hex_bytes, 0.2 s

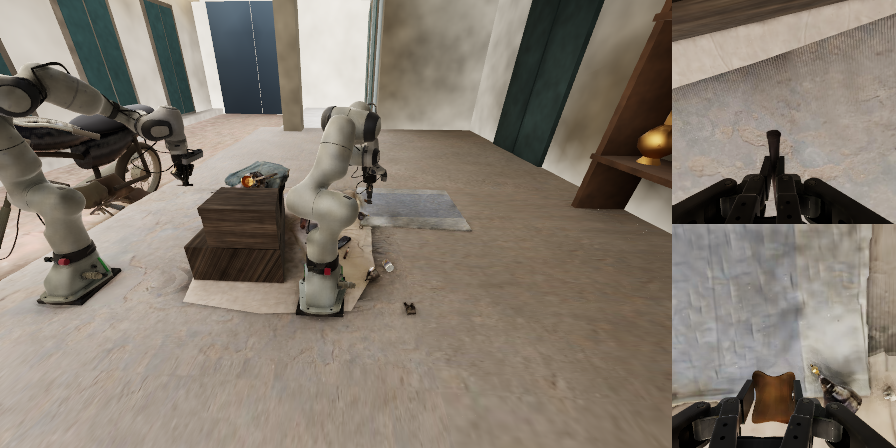R 192 651 1442, 3 100 -1, -10 -1 -100, 41. L -738 486 1276, -11 99 7, -26 4 -97, 8. Camera 745, 0 49 87, 100 0 0

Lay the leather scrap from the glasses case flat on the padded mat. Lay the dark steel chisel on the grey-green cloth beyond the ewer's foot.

8877AA8727FD7F67D7FF383178F6B284581E94CFFD
